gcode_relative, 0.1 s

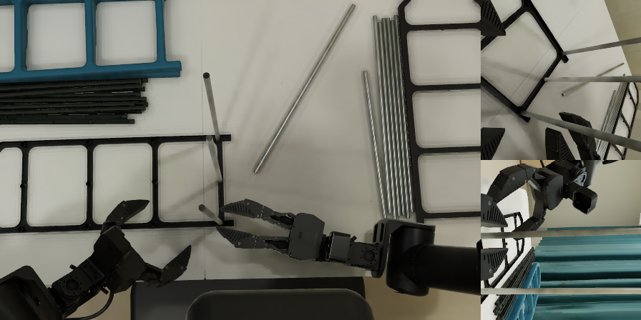R 227 47 109, 24 97 0, 97 -24 0, 28. L 228 146 67, 52 -56 -64, -74 -67 -1, 108. Camera 158 21 1156, 17 0 -99, -2 -100 0

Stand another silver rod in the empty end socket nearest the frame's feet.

T1 G91 G1 X-1.8 Y-6.7 Z2.1 A0.1 B0.1 C0.0 S29.6
T2 G91 G1 X0.0 Y0.0 Z0.0 A0.0 B0.0 C0.0 S107.7
